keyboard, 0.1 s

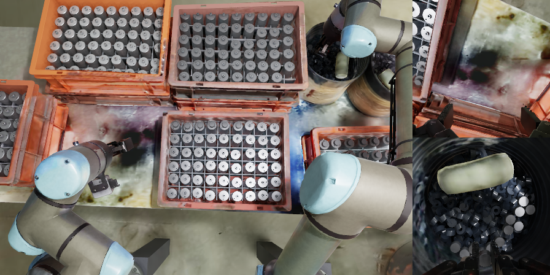R 357 865 498, -7 100 2, -42 -1 -91, 17. L -281 749 143, -11 94 33, -95 0 -31, 88. Camera 1013, -2 97 22, 100 2 0

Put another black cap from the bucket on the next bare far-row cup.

R> a3 r29 s7 e1 x17 L> x1
